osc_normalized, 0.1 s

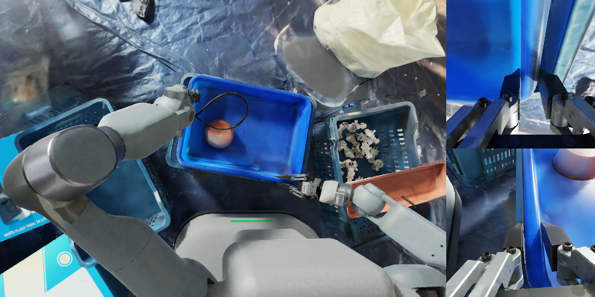R 196 -81 269, 17 81 -56, 99 -14 10, 18. L 511 231 270, 40 -13 -91, 15 99 -7, 17. Camera 297 218 1253, 1 -11 -99, 0 -99 11

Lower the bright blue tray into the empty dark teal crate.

[0.108, -0.016, -0.002, 0.000, 0.000, 0.000, 1.00, 0.110, -0.016, 0.002, 0.000, 0.000, 0.000, 1.00]
